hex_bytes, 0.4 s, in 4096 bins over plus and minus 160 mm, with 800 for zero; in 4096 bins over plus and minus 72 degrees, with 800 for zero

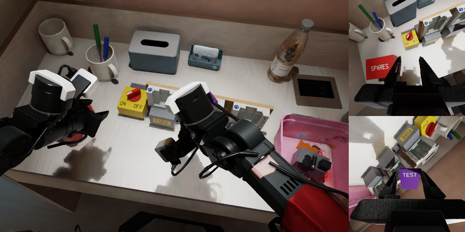R 35 521 307, -16 71 68, -60 -62 51, 53. L -178 509 320, 28 68 68, 84 16 -51, 41. Camera 692, 0 86 51, 100 0 0

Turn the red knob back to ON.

78FA898D36786FFB53DF87D380B6B582F8577B095F
